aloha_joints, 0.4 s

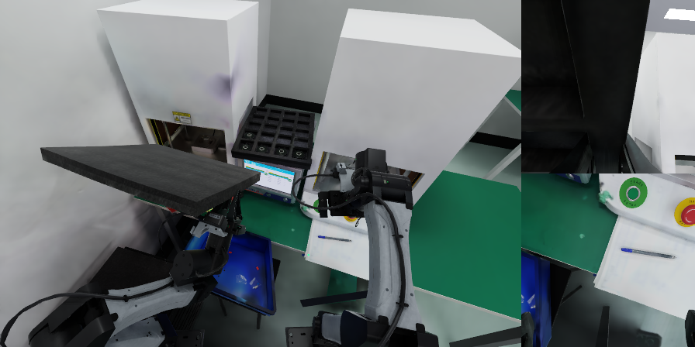R joints -12 77 98 -84 -7 -10, 274 -267 310, 45 3 -89, 1 -100 -3, 98. L joints -49 71 26 85 -23 14, 263 27 389, 76 -28 58, -38 -92 6, 19. Camera -93 -21 829, 70 -4 -71, -3 -100 3
[-0.863, 1.234, 0.448, 1.476, -0.406, 0.247, 0.19, -0.210, 1.350, 1.707, -1.475, -0.121, -0.181, 1.00]

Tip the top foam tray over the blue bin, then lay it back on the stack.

[-0.867, 1.215, 0.454, 1.500, -0.405, 0.236, 0.00, -0.210, 1.350, 1.707, -1.475, -0.121, -0.181, 1.00]
